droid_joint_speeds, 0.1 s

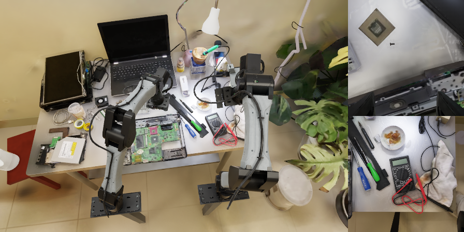R joints -12 77 99 -85 -6 -12, 273 -269 318, 46 0 -89, 3 -100 1, 98. L joints -28 129 112 -65 -1 -11, 418 7 83, 14 -5 -99, -30 -95 1, 56. Camera -165 -22 972, 51 -3 -86, -11 -99 -2

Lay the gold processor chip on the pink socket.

[0.00, 0.00, 0.00, 0.00, 0.00, 0.00, 0.00, 0.08, 0.44, 0.72, -0.19, -0.14, -1.10, 0.43]
